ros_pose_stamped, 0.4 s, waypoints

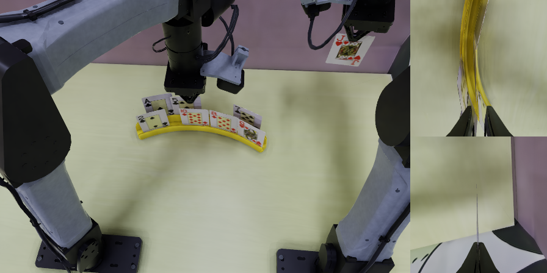R 380 -241 227, 10 -12 -99, 98 -18 12, 0. L 290 52 148, -1 1 -100, -100 0 1, 12. Camera -39 -24 611, 46 7 -89, 8 -100 -4
right_pose: {position: {x: 0.3802, y: -0.2413, z: 0.2269}, orientation: {x: 0.767, y: 0.637, z: 0.000, w: 0.081}}
right_gripper: {position: 0.0005}
left_pose: {position: {x: 0.2904, y: 0.0516, z: 0.1483}, orientation: {x: -0.708, y: 0.706, z: 0.007, w: 0.002}}
left_gripper: {position: 0.0118}

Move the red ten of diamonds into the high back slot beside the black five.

right_pose: {position: {x: 0.3803, y: -0.2412, z: 0.2273}, orientation: {x: 0.766, y: 0.637, z: 0.000, w: 0.081}}
right_gripper: {position: 0.0001}
left_pose: {position: {x: 0.2959, y: 0.0521, z: 0.1193}, orientation: {x: -0.710, y: 0.704, z: 0.006, w: 0.000}}
left_gripper: {position: 0.0123}
